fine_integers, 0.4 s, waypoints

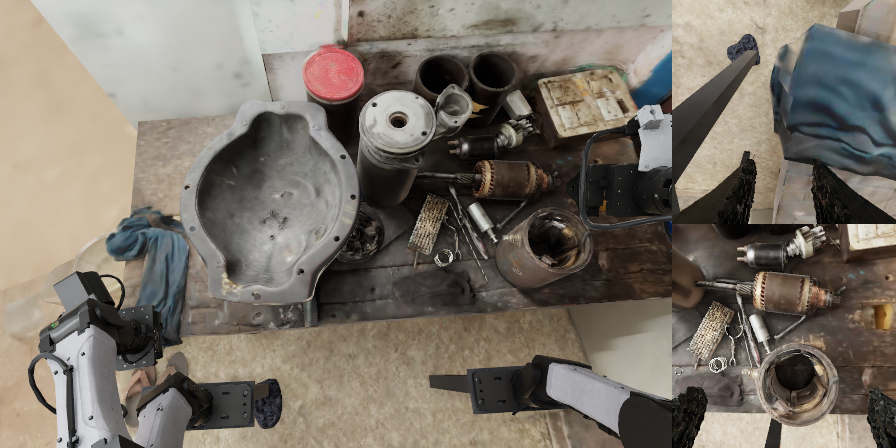R 279 -350 317, 46 3 -89, 1 -100 -3, 94. L 123 383 47, 3 -4 -100, 99 12 3, 35. Camera 47 54 872, 33 -2 -94, -5 -100 1
27947,-35003,31715,-30223,-53,-7396,9400,12329,38271,4739,20544,23113,-139,3500

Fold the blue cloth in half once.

27945,-35001,31717,-30222,-53,-7396,9400,13335,39059,1752,20765,22592,1149,3394
